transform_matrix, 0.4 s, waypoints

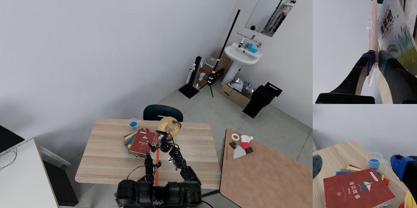R 352 42 334, 63 78 -5, 78 -63 2, 93. L 288 73 138, 97 12 -19, -19 -1 -98, 4. Camera -71 34 1253, 62 -2 -79, 1 -100 3
right matrix: 0.020 0.777 0.629 0.352 0.053 -0.629 0.776 0.042 0.998 0.018 -0.054 0.334; gripper: 0.093
left matrix: 0.115 -0.191 0.975 0.288 -0.993 -0.012 0.115 0.073 -0.010 -0.982 -0.191 0.138; gripper: 0.004

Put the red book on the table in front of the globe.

left matrix: -0.285 -0.174 0.943 0.248 -0.958 0.057 -0.280 0.050 -0.005 -0.983 -0.183 0.141; gripper: 0.000
